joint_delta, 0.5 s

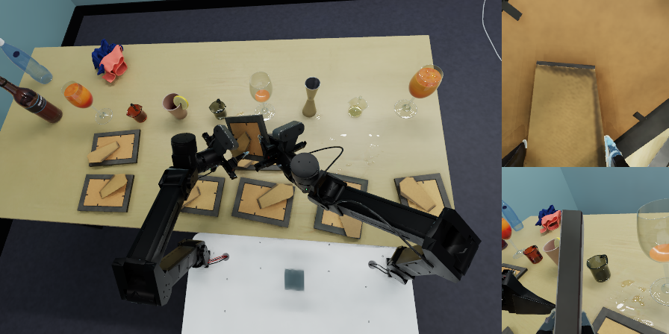R joints 56 92 57 28 15 26, 318 87 237, 74 66 -13, 56 -71 -43, 13. L joints -3 69 44 -14 41 33, 324 167 159, 54 -69 -49, -80 -59 -6, 52. Camera -14 11 943, 33 14 -93, 5 -99 -13

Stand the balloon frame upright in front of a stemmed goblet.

R500494498495492499487 L476510579363428526459
